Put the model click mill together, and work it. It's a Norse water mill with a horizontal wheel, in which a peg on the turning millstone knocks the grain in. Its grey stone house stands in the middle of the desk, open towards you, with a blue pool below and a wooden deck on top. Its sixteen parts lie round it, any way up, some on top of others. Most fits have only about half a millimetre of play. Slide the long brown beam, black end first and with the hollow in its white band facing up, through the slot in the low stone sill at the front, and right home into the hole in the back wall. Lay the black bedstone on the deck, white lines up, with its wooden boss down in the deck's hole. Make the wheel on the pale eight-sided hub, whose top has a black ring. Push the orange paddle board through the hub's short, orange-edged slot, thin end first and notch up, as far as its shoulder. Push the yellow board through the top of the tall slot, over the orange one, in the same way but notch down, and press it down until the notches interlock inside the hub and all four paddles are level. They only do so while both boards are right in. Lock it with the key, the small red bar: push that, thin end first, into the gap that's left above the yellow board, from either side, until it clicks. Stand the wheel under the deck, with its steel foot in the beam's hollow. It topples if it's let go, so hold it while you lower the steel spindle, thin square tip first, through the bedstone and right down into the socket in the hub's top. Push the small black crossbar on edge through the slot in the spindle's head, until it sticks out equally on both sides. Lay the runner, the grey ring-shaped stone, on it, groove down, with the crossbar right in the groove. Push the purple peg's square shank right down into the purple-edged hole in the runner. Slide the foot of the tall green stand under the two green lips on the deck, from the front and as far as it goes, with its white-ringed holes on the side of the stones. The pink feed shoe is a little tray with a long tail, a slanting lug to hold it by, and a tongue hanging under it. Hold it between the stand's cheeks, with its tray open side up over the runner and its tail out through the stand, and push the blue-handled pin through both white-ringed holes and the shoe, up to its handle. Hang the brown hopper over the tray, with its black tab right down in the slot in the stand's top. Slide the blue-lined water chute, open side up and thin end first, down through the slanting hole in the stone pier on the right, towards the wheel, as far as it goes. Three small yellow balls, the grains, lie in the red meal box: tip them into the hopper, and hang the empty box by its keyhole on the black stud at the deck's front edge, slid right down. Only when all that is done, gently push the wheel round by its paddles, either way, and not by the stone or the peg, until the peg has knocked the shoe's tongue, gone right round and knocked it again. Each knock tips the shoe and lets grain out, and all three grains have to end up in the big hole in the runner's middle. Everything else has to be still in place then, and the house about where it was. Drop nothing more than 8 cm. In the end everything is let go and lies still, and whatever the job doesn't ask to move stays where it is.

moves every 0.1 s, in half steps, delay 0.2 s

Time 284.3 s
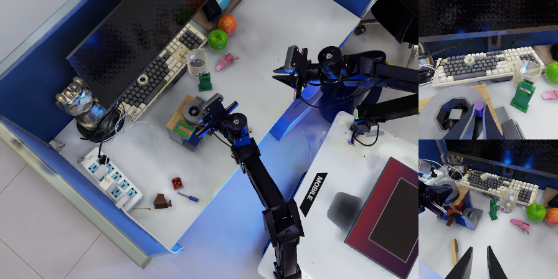C574 R544764378413547518521502598015 L488787362436530570574502567010

L497464506512500505491
L497466506512500505491
L497466506512500505491
L499472504510500504491
L500478503506500503491
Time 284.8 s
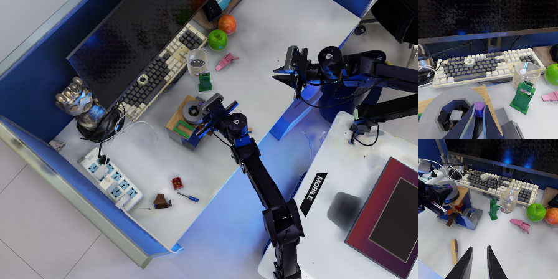C574 R544764378413547518521502598015 L488786362436529571574501567010

L500484500
L500490500
L500494500
hold
